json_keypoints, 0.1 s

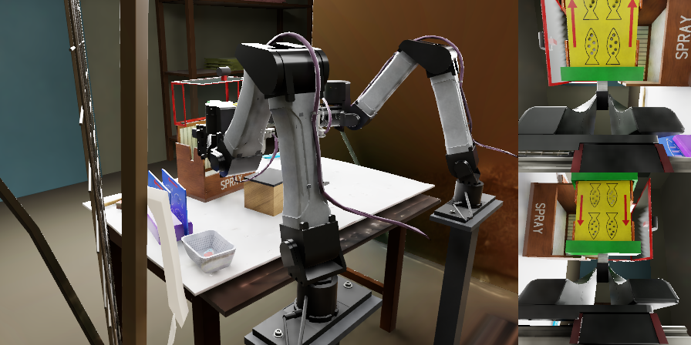R 484 -98 202, 55 83 -2, 0 3 100, 22. L 475 152 200, 79 -62 1, 1 -1 -100, 22. Camera -345 777 427, 68 -67 -31, -71 -71 -1
{"right": {"points": [418.0, -198.1, 205.0, 484.0, -98.4, 181.2, 484.1, -97.4, 223.3]}, "left": {"points": [380.9, 226.0, 198.7, 475.6, 151.8, 179.0, 475.2, 152.1, 220.8]}}

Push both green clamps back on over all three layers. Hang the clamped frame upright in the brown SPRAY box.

{"right": {"points": [418.2, -195.0, 191.8, 484.4, -95.5, 174.2, 484.5, -94.5, 201.4]}, "left": {"points": [374.8, 227.4, 189.4, 469.7, 154.3, 173.9, 470.0, 154.0, 201.0]}}
